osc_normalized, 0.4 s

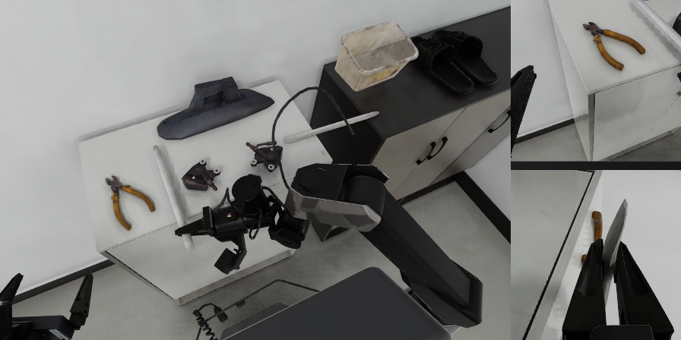R 336 86 38, 27 94 -21, -1 22 98, 9. L 293 286 162, 90 -35 -26, -37 -93 0, 106. Camera 66 38 670, 47 -21 -86, -42 -91 0

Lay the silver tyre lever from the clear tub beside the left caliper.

[-0.007, -0.030, -0.084, -0.005, 0.000, -0.032, 1.00, 0.000, 0.000, 0.000, 0.000, 0.000, 0.000, -1.00]
